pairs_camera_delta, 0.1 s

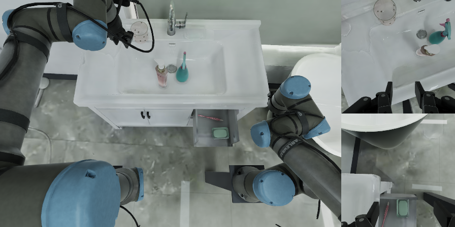R 469 -2 854, 28 27 92, 5 95 -30, 88. L -192 -277 722, 4 13 99, 94 33 -8, 40. Camera 884, 1 -29 -96

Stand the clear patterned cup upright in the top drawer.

R: position x=+47 y=-24 z=-35 rotation rx=-0.1 ry=+0.1 rz=-0.1 | L: position x=+0 y=+0 z=+0 rotation rx=+0.1 ry=+0.0 rz=+0.0 grip=-1
